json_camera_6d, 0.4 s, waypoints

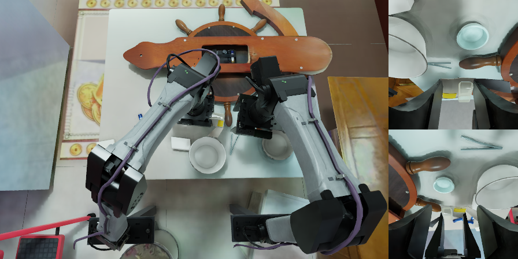R 129 -28 666, -8 23 97, -16 96 -24, 64. L 47 -36 692, 12 26 96, 15 -96 24, 41. Camera 768, 1 -23 -97
{"right": {"position": [0.129, -0.028, 0.666], "rotation": [0.984, 0.175, 0.037, -0.162, 0.958, -0.239], "gripper": 0.064}, "left": {"position": [0.047, -0.036, 0.692], "rotation": [-0.982, -0.112, 0.155, 0.148, -0.959, 0.241], "gripper": 0.041}}

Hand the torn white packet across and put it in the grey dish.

{"right": {"position": [0.117, -0.029, 0.677], "rotation": [0.984, 0.174, 0.037, -0.160, 0.958, -0.238], "gripper": 0.064}, "left": {"position": [0.047, -0.036, 0.692], "rotation": [-0.982, -0.112, 0.154, 0.148, -0.959, 0.241], "gripper": 0.000}}
